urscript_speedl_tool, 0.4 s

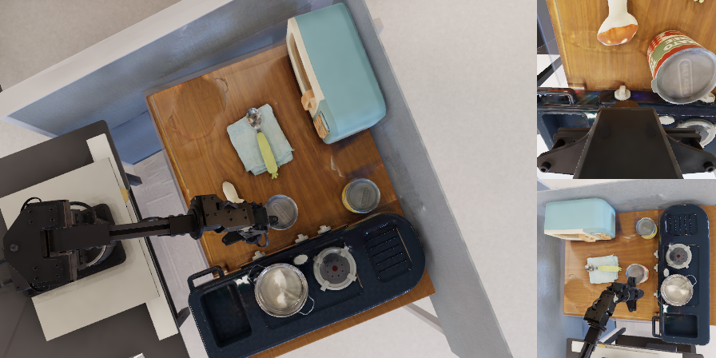R -22 894 -33, 7 98 -21, 92 2 39, 0. Camera 1008, 1 100 8, 100 -1 0

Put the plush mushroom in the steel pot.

speedl(in_tool([0.150, -0.020, 0.002, 0.02, 0.01, -0.07]), a=5)
rq_move(46)
